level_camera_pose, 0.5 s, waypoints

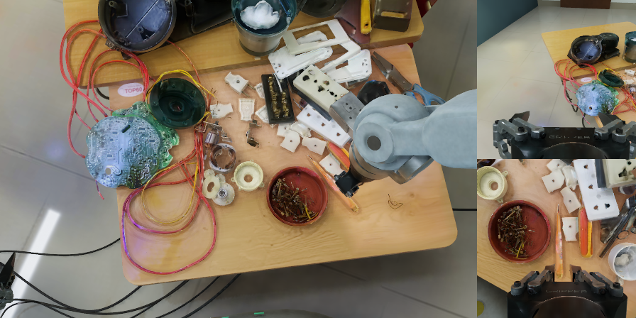R 195 1013 251, 0 100 -1, 80 0 60, 23. L -359 825 120, 7 59 80, 99 4 -11, 104. Camera 1073, 0 96 29, 100 0 0
R549753313500600499580500560023 L410706280507559580599504489104

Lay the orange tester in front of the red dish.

R548754312501600500577500564023
